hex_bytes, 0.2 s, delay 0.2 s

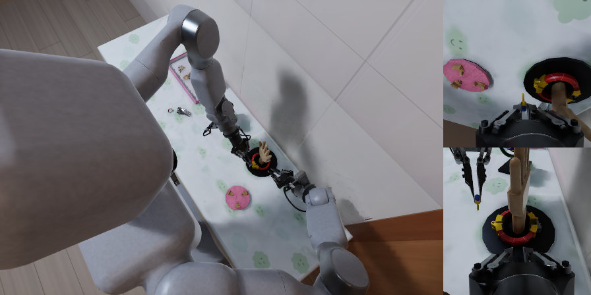R 226 1076 322, -43 69 58, 80 0 60, 16. L 125 1022 341, 48 72 -51, 58 17 79, 8. Camera 1105, 0 93 38, 100 0 0

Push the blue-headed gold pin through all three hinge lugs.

800800800800800800D1E7ED8548237F77EC8F6FFF
